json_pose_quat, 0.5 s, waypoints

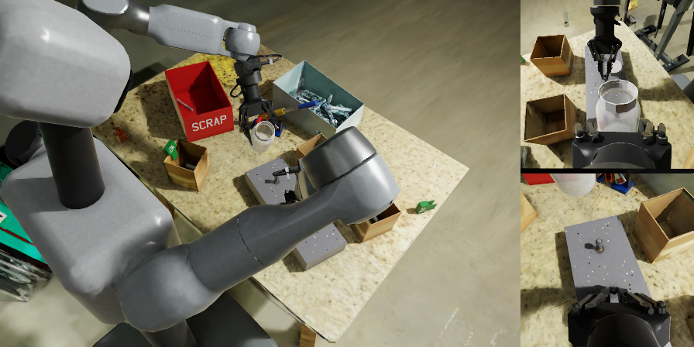R 478 -92 85, 24 40 -88, 86 -50 0, 15. L 507 75 202, -17 -49 -86, -92 38 -3, 69. Camera -48 -480 1045, 43 44 -79, 71 -70 0
{"right": {"position": [0.478, -0.092, 0.085], "rotation": [0.119, -0.842, -0.483, -0.210], "gripper": 0.015}, "left": {"position": [0.507, 0.075, 0.202], "rotation": [0.215, 0.532, -0.803, 0.161], "gripper": 0.069}}

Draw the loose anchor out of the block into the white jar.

{"right": {"position": [0.479, -0.092, 0.114], "rotation": [0.118, -0.841, -0.484, -0.209], "gripper": 0.000}, "left": {"rotation": [0.213, 0.530, -0.805, 0.161], "gripper": 0.029}}
